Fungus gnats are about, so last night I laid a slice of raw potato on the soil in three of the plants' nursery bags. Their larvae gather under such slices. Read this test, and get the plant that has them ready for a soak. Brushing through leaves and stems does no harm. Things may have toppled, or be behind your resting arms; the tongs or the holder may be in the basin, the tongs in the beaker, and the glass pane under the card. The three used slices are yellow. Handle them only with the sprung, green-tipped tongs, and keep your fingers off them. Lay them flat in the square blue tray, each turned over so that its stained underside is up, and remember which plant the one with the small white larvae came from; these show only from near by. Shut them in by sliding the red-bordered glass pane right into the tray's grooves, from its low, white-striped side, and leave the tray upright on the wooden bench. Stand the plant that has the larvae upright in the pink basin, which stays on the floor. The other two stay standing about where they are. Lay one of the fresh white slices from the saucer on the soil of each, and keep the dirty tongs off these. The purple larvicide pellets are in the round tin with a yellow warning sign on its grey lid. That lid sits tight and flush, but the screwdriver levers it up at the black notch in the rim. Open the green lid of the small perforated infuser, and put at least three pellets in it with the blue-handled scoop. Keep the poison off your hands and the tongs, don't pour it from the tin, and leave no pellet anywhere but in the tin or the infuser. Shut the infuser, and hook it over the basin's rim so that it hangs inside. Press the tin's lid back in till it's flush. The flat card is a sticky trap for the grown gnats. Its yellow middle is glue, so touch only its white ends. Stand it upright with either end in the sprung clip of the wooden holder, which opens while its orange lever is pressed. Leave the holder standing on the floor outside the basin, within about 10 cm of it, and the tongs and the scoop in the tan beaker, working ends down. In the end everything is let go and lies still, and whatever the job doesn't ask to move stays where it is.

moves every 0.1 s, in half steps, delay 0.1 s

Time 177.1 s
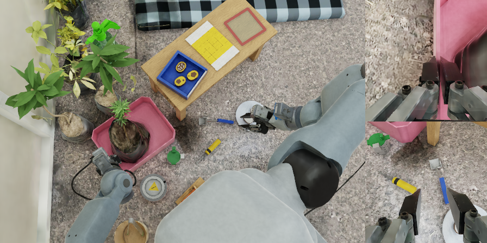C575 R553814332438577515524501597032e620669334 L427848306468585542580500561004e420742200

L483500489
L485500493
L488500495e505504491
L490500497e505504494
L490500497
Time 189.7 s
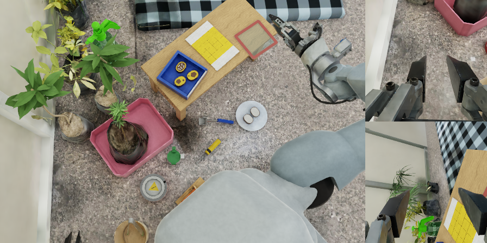C575 R573758400445522580535594498060e638661306 L417799238493571571600500510023e417665144

R512564476502504535500
R514570480500502528500
R511564486502502523500
R509564486503502518500e499590494
R507570485500502516500e502598473
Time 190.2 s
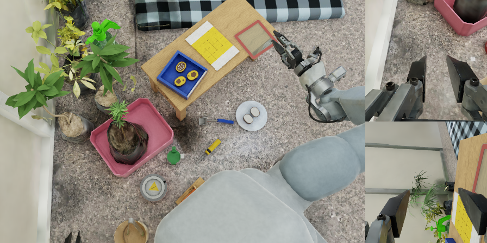C575 R576772395443508582513599499060e642683304 L417799238493571571600500510023e417665144

R510572485500500516500
R505544494502500510500
R504540498502502504500e500576440
R501542496502500504500e497582428
R513546497502504507500
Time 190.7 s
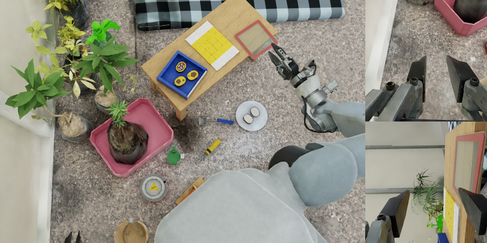C575 R578788390443503582504600499060e641704293 L417799238493571571600500510023e417665144

R507536504
R503530500502500504500e486556457
R501518498e489544450
R507510504
R502506507
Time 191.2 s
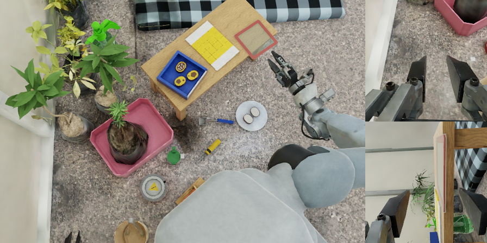C575 R579795389443501582501600499060e639717282 L417799238493571571600500510023e417665144

R499512502e487532471
R498516499e485534464
R505510504
R502508507
R499508502
